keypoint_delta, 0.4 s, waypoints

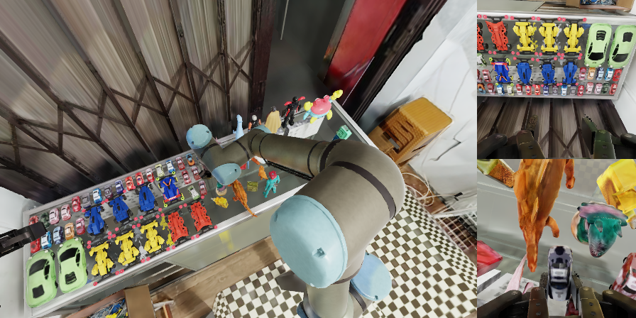R -87 865 407, 10 99 7, -77 12 -63, 29. L -423 465 85, -20 87 45, -90 1 -43, 52. Camera 897, 0 88 48, 100 0 0

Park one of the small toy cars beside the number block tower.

R548419511479503482521496519 L502504505516502505488502491
